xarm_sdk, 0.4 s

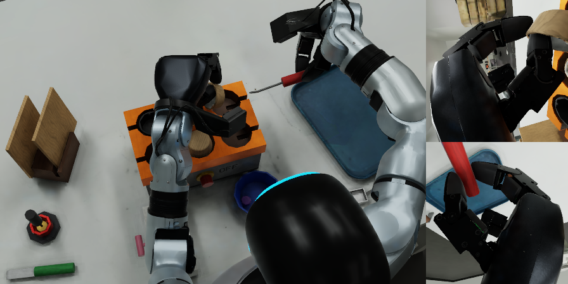R 342 -219 142, -51 33 -79, 80 -16 -58, 16, tips 13 75 130, 13 95 129, -36 41 63. L 376 -50 169, 27 -47 -84, -66 54 -52, 3, tips 7 -84 125, 7 -89 125, -41 -45 60. Camera -69 135 950, 40 -17 -90, -39 -92 0
right.set_servo_cartesian([342.3, -218.9, 141.9, -143.7, -10.1, 71.0])
right.set_gripper_position(142)
right.move_thumb(13.0, 75.1, 129.8)
right.move_index(13.2, 94.6, 129.4)
right.move_middle(-35.8, 40.8, 62.6)
left.set_servo_cartesian([375.9, -50.1, 168.9, -148.0, -9.5, -135.3])
left.set_gripper_position(23)
left.move_thumb(6.5, -84.5, 124.7)
left.move_index(7.0, -89.1, 125.1)
left.move_middle(-40.5, -44.5, 59.8)

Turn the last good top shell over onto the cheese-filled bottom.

right.set_servo_cartesian([316.1, -167.7, 176.1, -144.7, -12.2, 75.7])
right.set_gripper_position(0)
right.move_index(13.2, 94.9, 129.5)
left.set_servo_cartesian([361.8, 20.1, 179.0, -145.7, -4.5, -138.4])
left.set_gripper_position(0)
left.move_thumb(6.5, -84.4, 124.8)
left.move_index(6.9, -89.4, 125.2)
